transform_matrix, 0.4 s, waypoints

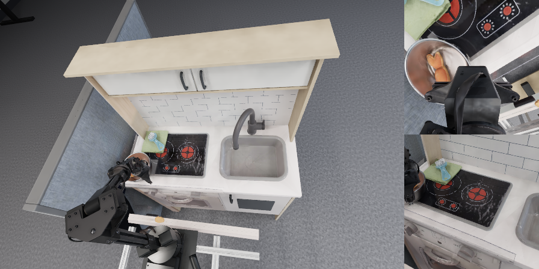R 211 139 46, 9 14 -99, -57 -80 -16, 5. Camera 9 -250 746, 47 24 -85, 14 -97 -19
matrix: 0.813 -0.574 0.092 0.211 -0.582 -0.802 0.136 0.139 -0.005 -0.164 -0.986 0.046; gripper: 0.005

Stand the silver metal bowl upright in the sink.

matrix: 0.817 -0.570 0.089 0.209 -0.577 -0.806 0.133 0.138 -0.004 -0.159 -0.987 0.079; gripper: 0.000
